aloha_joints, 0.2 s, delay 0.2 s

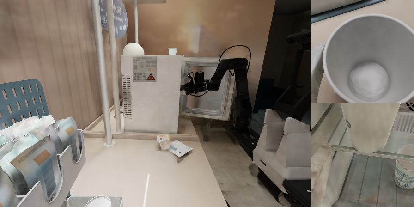R joints 0 104 -37 -60 5 -4, 469 -318 244, 98 9 -17, 9 -100 0, 79. L joints 20 134 -54 -54 -36 16, 508 412 69, 85 -30 -43, -33 -94 1, 90. Camera 559 550 428, 1 -96 -28, -100 -1 0
[0.350, 2.337, -0.940, -0.941, -0.636, 0.284, 0.92, -0.005, 1.809, -0.642, -1.049, 0.083, -0.064, 0.81]

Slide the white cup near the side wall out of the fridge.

[0.378, 2.284, -0.894, -0.918, -0.660, 0.298, 0.92, -0.003, 1.859, -0.709, -1.032, 0.084, -0.064, 0.80]
